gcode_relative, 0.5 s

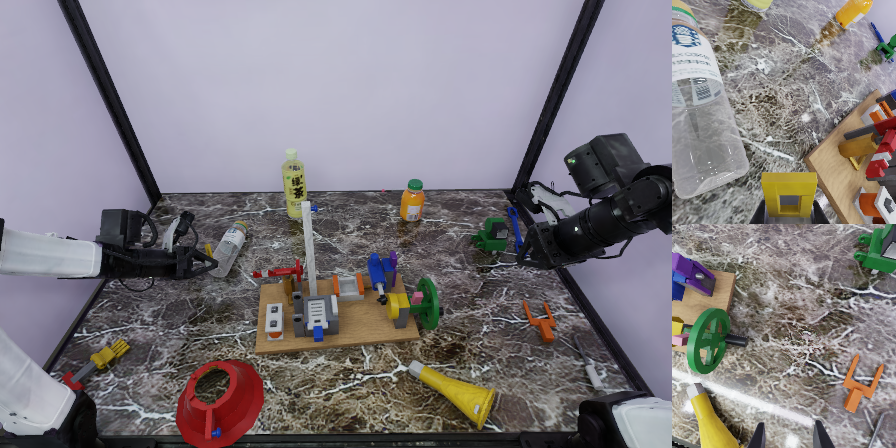R 237 -330 222, 42 21 -88, 27 -96 -10, 26. L 356 280 86, 46 -72 -51, -45 -69 57, 25. Camera -171 -6 653, 76 1 -65, 0 -100 -1

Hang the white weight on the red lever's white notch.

T1 G91 G1 X0.0 Y0.0 Z0.0 A0.0 B0.0 C0.0 S26.4
T2 G91 G1 X-14.5 Y-21.6 Z-14.9 A1.4 B-13.9 C-14.8 S13.4
